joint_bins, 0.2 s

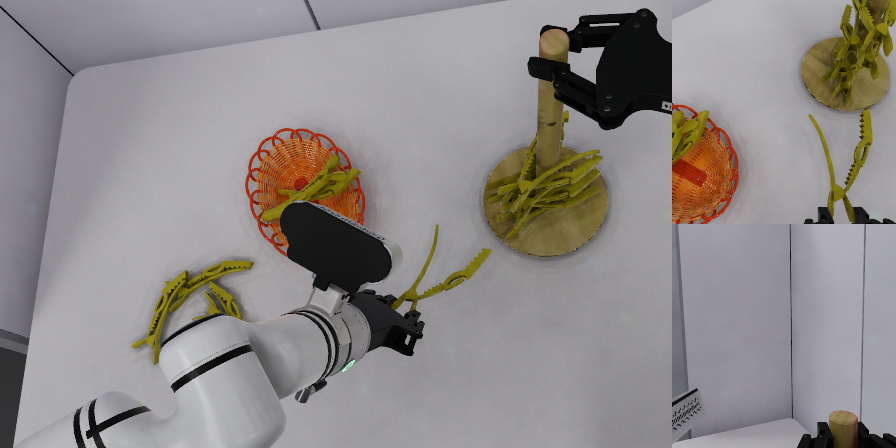R joints 35 112 -62 -52 -82 -79 88, 467 -46 322, 39 91 -9, 92 -40 0, 22. L joints -27 -98 132 106 149 71 -213, 325 106 86, 34 -22 -91, -56 -83 -1, 23. Camera 144 -12 863, 33 22 -92, 2 -97 -22

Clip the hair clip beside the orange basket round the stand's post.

128 128 128 128 128 128 128 0 118 142 115 138 99 132 155 38
